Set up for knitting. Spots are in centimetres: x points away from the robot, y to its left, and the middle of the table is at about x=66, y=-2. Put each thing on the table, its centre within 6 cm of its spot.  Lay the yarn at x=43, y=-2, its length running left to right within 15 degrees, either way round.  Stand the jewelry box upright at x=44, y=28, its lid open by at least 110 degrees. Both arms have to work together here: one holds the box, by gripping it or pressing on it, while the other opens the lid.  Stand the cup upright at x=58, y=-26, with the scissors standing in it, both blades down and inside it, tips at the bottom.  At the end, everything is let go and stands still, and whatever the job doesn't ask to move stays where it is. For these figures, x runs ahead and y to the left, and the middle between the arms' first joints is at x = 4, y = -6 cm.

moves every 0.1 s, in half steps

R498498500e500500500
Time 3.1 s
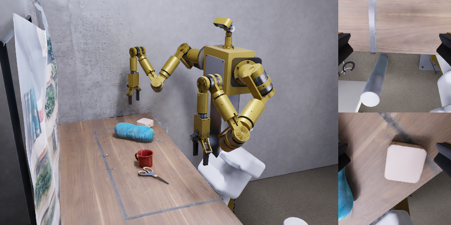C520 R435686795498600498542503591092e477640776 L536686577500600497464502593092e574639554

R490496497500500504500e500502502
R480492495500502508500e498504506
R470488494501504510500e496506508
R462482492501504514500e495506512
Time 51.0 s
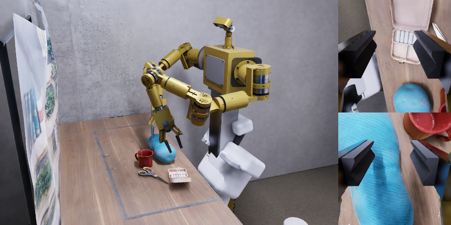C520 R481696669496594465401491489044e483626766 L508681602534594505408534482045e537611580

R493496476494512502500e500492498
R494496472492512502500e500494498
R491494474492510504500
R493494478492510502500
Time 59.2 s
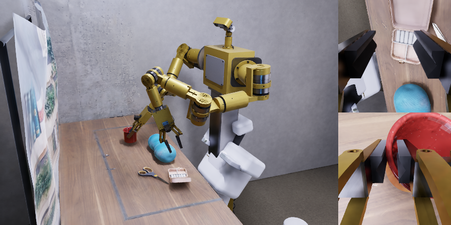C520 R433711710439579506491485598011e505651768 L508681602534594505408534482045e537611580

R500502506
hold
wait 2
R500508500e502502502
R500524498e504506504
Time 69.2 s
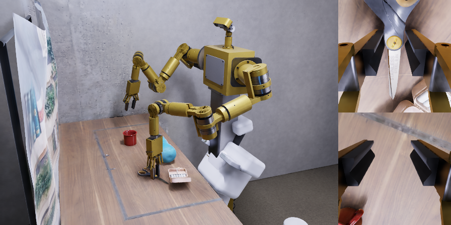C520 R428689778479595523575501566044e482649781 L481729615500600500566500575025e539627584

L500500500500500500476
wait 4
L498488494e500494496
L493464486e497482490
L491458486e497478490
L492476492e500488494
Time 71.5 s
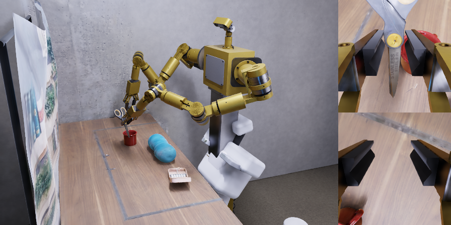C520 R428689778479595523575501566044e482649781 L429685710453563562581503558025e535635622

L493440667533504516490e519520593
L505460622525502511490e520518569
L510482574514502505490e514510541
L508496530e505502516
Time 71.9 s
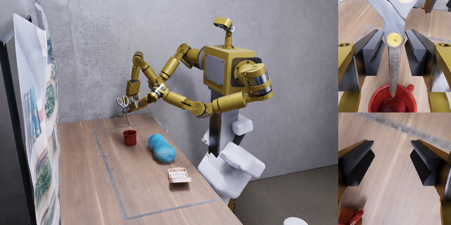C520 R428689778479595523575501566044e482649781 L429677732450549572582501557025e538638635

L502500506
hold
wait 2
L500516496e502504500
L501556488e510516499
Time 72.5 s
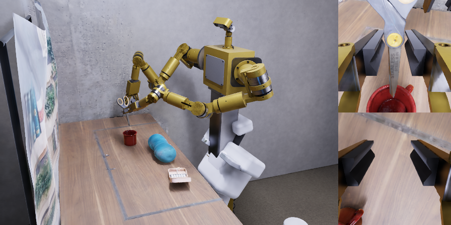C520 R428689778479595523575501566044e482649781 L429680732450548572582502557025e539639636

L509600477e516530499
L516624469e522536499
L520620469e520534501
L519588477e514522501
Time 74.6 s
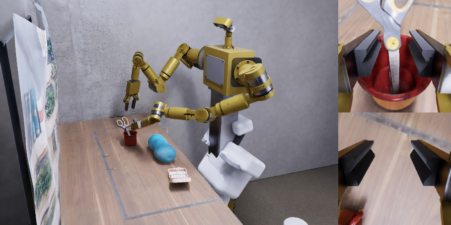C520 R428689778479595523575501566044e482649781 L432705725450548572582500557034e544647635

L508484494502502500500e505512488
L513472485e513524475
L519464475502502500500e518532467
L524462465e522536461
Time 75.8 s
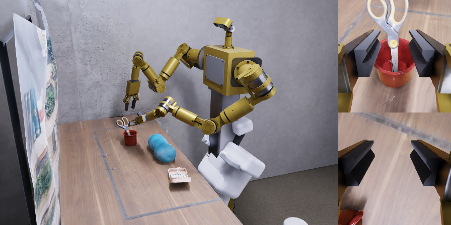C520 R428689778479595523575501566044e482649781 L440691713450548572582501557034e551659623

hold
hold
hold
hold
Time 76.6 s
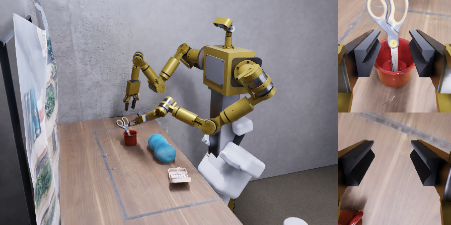C520 R428689778479595523575501566044e482649781 L440691712450548572582501557034e551659623

hold
hold
hold
hold
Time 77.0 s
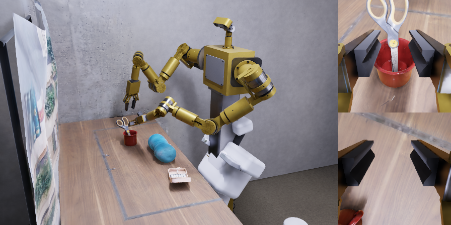C520 R428689778479595523575501566044e482649781 L440691712450548572582501557034e551659623

done
